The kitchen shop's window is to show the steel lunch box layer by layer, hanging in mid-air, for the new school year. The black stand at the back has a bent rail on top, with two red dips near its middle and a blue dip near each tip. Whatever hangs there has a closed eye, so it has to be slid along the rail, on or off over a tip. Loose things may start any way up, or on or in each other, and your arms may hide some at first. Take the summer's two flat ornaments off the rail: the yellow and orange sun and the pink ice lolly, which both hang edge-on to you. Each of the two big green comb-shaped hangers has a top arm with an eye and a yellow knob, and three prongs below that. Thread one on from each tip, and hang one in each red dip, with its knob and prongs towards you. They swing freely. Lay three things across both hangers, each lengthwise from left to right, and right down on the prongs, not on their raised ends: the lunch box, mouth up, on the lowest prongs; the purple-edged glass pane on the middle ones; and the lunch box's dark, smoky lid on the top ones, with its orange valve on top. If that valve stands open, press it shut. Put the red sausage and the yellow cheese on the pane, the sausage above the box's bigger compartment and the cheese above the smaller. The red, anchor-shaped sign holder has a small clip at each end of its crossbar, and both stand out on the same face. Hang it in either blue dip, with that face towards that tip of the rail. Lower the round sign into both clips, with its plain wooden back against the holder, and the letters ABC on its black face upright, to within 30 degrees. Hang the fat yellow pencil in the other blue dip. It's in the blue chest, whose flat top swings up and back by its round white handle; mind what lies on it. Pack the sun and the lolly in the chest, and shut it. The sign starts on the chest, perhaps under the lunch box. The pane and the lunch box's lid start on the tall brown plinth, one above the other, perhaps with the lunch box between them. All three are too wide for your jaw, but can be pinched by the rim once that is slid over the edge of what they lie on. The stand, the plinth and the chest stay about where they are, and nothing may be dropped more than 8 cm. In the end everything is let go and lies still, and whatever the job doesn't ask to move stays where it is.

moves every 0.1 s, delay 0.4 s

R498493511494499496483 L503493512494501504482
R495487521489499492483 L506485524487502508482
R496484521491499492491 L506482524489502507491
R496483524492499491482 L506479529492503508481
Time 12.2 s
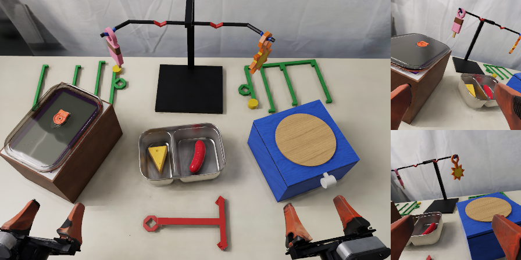C560 R556653305478505597595524520104 L435663300522508597592466481104

R496487527491498490483 L506483534491504508482
R495488530490498489491 L507483539490505509491
R495488533491496489486 L506482542491507508488
R494491535490495490486 L506485542492509506488
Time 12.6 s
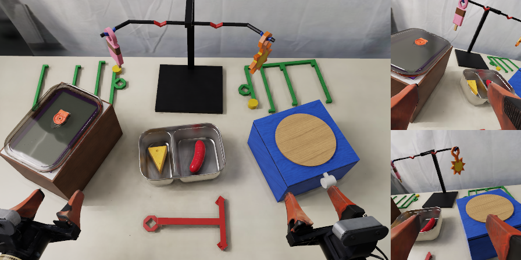C560 R555651310478518596596522518084 L436660306523521595594469485082

R494491537490494491493 L508486543492510505494
R495494527492495494500 L508489532495508503500
R495494528494494495500 L507491531496508502500
R495494533493493495500 L507491534497510502500
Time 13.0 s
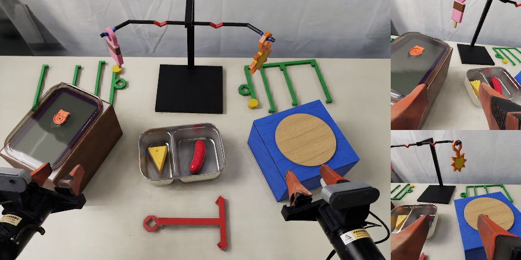C560 R553648319478531593597512519062 L437654318524535591596478483061

R494492539493491494500 L507489541497512502500
R495493529495493496500 L506490531498509501500
R496494529496493497500 L506491531500510501500
R496495533496492498500 L506490534501512500500
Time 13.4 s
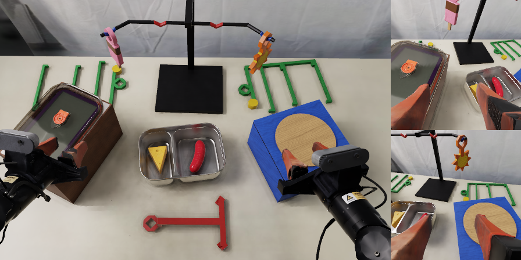C560 R551645331475542587597507525058 L439650331531542585595482474058

R496491539497490498500 L506487541502514500500
R497494529498492499500 L506490531502511499500
R497494529499491499500 L506490531504512498500
R496493534500490500500 L506489534505513498500
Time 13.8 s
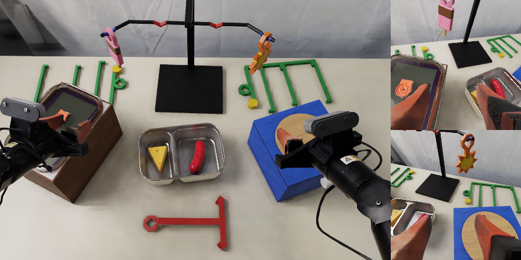C560 R549644340470548583595505531058 L439648341538545581592483466058

R496491540501488500500 L506487539506515497500
R496491543502487501500 L506487539508515497500
R496492543503487501500 L506488538509515496500
R496492542504486502500 L506488537510515496500
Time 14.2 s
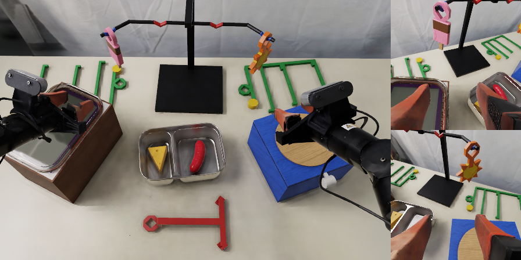C560 R548642352462551577591504542058 L439645354549542576587485452058

R497493541505486503500 L506488536511515495500
R497493538506486503500 L505489532511513495500
R497494532506487503500 L505491527510511495500
R497495525505490503500 L504492521508509495500
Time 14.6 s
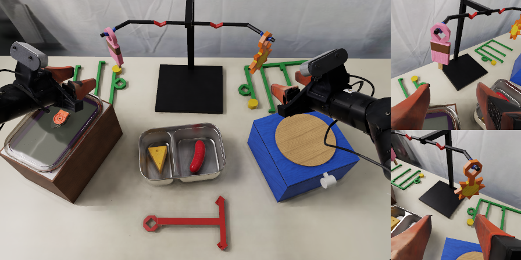C560 R546640365453549573585504552058 L440643367560536571579488440058

R497496520505491503500 L504493518508508495500
R498496517505492503500 L504493516508507495500
R499497514505493502500 L504494514507506496500
R499497511504494502500 L503494512506505496500
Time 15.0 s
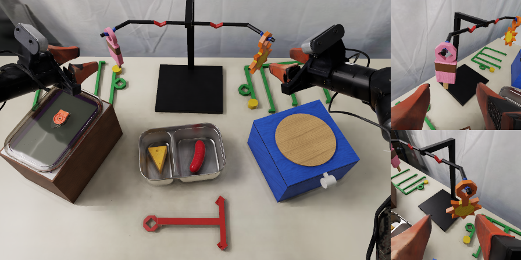C560 R546638377442543569577502564058 L441642378570527566570493429058

R499497509504495502500 L503494510505505496500
R499497509503495502500 L503494509505505496500
R500497509503495502500 L503495508505504496500
R500497509503495502500 L502495508505504496500
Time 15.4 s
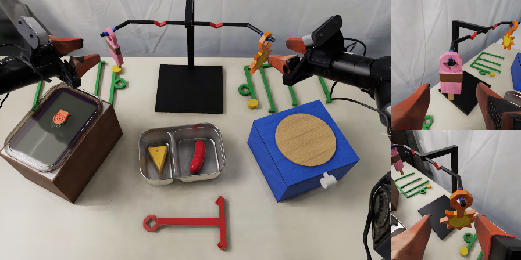C560 R545638382436539566572501569058 L441641384575520563565496424058

R500498506502497502500 L502495506503503497500
R500498503502498502500 L502495504502503497500
R501498501 L501495501501502497500
R501498500 L501496500501502497500
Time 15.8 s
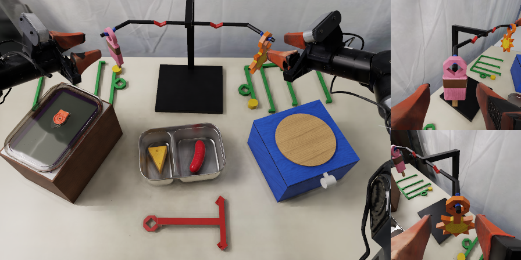C560 R544638385432536564568500573058 L442641387577516561562498422058

L501496500
L501496500
L501497500
L501498500
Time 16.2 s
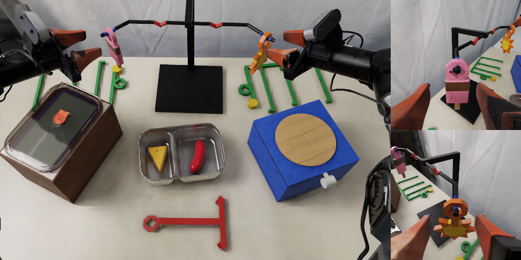C560 R544637386431535563567499574058 L442641388579514560561499421058

hold
hold
hold
hold
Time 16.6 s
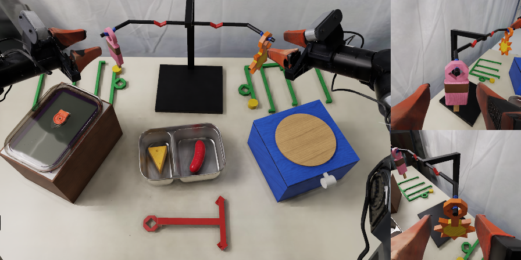C560 R544637386430534563567500574058 L442640388579513559560498420058

hold
R490504510499501500500 L509501506
R483508517499502500500 L517502510499499499500
R482509518499503500500 L517503511
R482509516 L520504512
R485507514 L518504513
R489505512 L517503513
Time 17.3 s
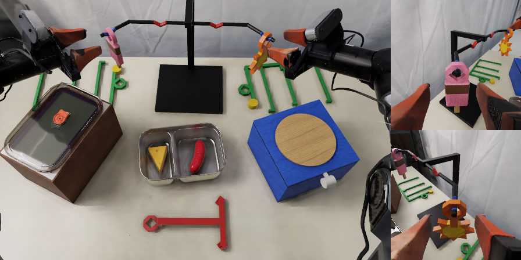C560 R544637387430533563567499575058 L443640389580512559560499420058

R492503509 L513503510
R495501505 L511503508
R498500503 L509502507
R499500502 L509502507
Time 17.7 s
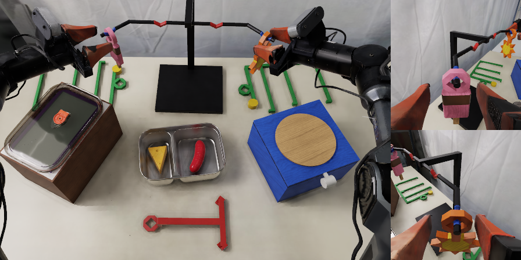C560 R537641392430534563567500574058 L449641393580512559560499420058

R499500502 L509502507
R500500501500501500467 L507501505
R501500499500500500467 L505501503
R501501499500500499480 L502500501500499499467
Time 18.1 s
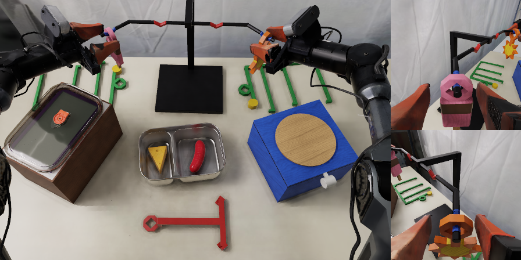C560 R536641393430534563567500574058 L451642395579512560560499420058

R501501499500500499488 L500500499500500500467
R501500499500500500488 L500501499500500500481
R500501498500500500488 L501502500499500501487
R501501498 L501502500499500501487
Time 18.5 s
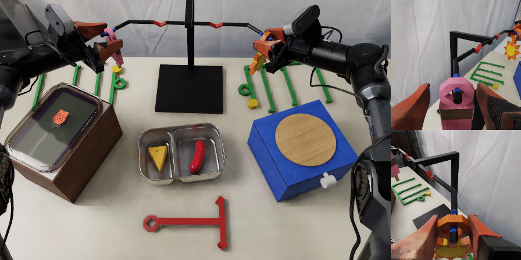C560 R537641394431534564568500573038 L453642396579512560560498420051

L501502500499500500487
hold
hold
hold
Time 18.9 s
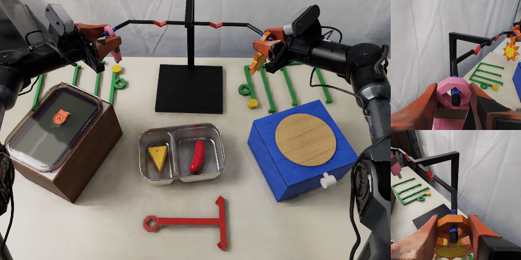C560 R537641394431534564568500573038 L453642396580511559560498420039

hold
hold
R499497499502500499490 L501496499498499500490
R498493498503500498490 L502491498496498499490
R498492498504501498490 L502490498494497498490
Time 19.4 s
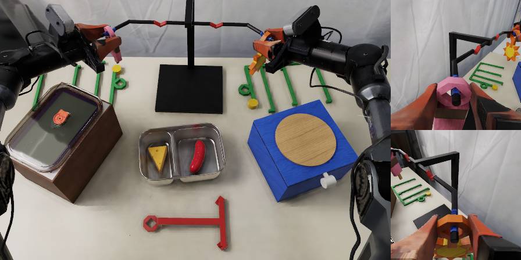C560 R537641394431534564568500573038 L453642396580511559560498420039

R497491499504501498490 L500488499494496497490
R496490499504501498490 L494490494496498498490
R496489500505501499490 L488493488
R501490494504499500490 L485493484
R507490489 L483493483
